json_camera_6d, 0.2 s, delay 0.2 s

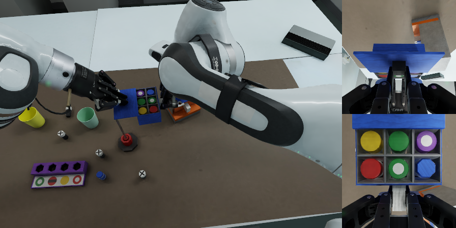R -28 -34 644, -30 53 79, -18 -85 50, 19. L -147 -44 583, 62 30 72, -19 -84 51, 18. Camera 810, 0 -51 -86
{"right": {"position": [-0.028, -0.034, 0.644], "rotation": [-0.936, -0.010, -0.351, -0.180, -0.846, 0.503], "gripper": 0.019}, "left": {"position": [-0.147, -0.044, 0.583], "rotation": [-0.757, 0.456, 0.467, -0.192, -0.839, 0.509], "gripper": 0.018}}

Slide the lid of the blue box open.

{"right": {"position": [-0.027, -0.034, 0.644], "rotation": [-0.936, -0.010, -0.353, -0.181, -0.845, 0.503], "gripper": 0.000}, "left": {"position": [-0.158, -0.045, 0.580], "rotation": [-0.756, 0.435, 0.489, -0.169, -0.851, 0.497], "gripper": 0.000}}
